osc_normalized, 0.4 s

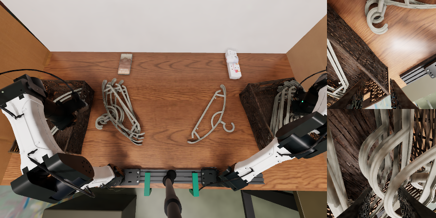R 273 -612 132, -26 -34 -91, -23 -89 40, 31. L 222 408 215, -1 0 -100, -65 -76 0, 31. Camera 61 31 791, 36 1 -93, 1 -100 -1

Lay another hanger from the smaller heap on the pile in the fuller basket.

[0.002, -0.005, 0.009, -0.003, 0.005, -0.001, 0.28, 0.000, 0.000, 0.000, 0.000, 0.000, 0.000, 0.35]
